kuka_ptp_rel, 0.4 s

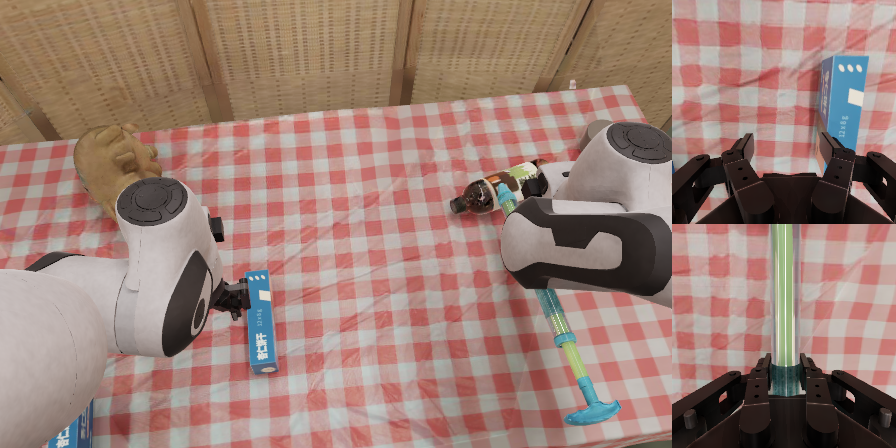R joints -22 3 10 -147 -1 150 -57, 439 -343 118, 0 0 -100, 0 -100 0, 26. L joints -10 5 0 -147 3 151 -59, 443 172 105, 0 3 -100, 3 -100 -3, 66. Camera 131 19 891, 49 -7 -87, -13 -99 0

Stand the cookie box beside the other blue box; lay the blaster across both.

R: GRIP(0.1)
L: PTP_REL {A1 3.58, A2 -3.12, A3 4.07, A4 -3.60, A5 0.01, A6 0.46, A7 7.00}
L: GRIP(66.4)
